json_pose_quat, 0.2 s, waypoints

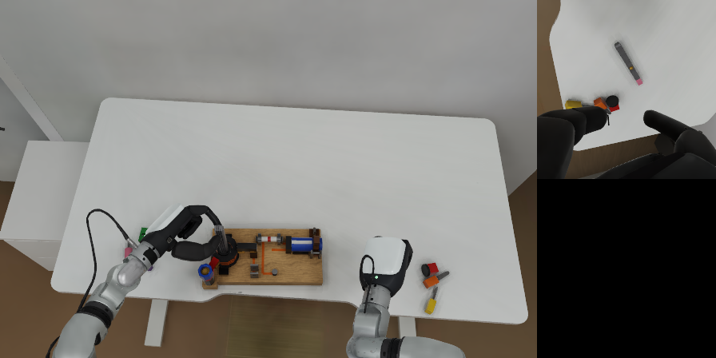R 311 -292 171, 31 -40 -87, 95 8 30, 35, tips -11 86 193, -12 138 196, -17 98 120, -37 101 116, -58 103 121. L 373 81 197, 9 -89 -45, 98 0 20, 15, tips -6 88 195, -5 119 199, 5 92 124, 26 97 121, 46 101 126. Camera -3 -30 1193, 45 0 -89, 0 -100 0
{"right": {"position": [0.311, -0.292, 0.171], "rotation": [0.257, 0.677, 0.689, -0.036], "gripper": 0.035, "thumb": [-0.011, 0.086, 0.193], "index": [-0.012, 0.138, 0.196], "middle": [-0.017, 0.098, 0.120], "ring": [-0.037, 0.101, 0.116], "little": [-0.058, 0.103, 0.121]}, "left": {"position": [0.373, 0.081, 0.197], "rotation": [0.426, 0.638, 0.564, -0.304], "gripper": 0.015, "thumb": [-0.006, 0.088, 0.195], "index": [-0.005, 0.119, 0.199], "middle": [0.005, 0.092, 0.124], "ring": [0.026, 0.097, 0.121], "little": [0.046, 0.101, 0.126]}}

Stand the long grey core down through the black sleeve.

{"right": {"rotation": [0.256, 0.677, 0.689, -0.036], "gripper": 0.040, "thumb": [-0.011, 0.087, 0.192], "index": [-0.012, 0.137, 0.196]}, "left": {"position": [0.371, 0.080, 0.191], "rotation": [0.414, 0.659, 0.546, -0.310], "gripper": 0.000, "index": [-0.005, 0.119, 0.198]}}
